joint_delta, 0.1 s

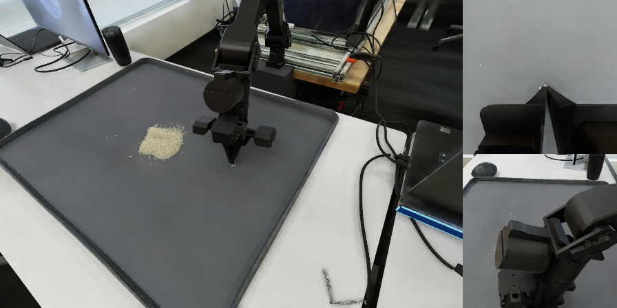R joints 15 130 101 -39 0 0, 504 136 25, 36 10 -93, 26 -97 0, 0. Camera 791 367 457, -51 -42 -75, -56 82 -7

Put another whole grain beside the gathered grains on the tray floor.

R500501497504500500514
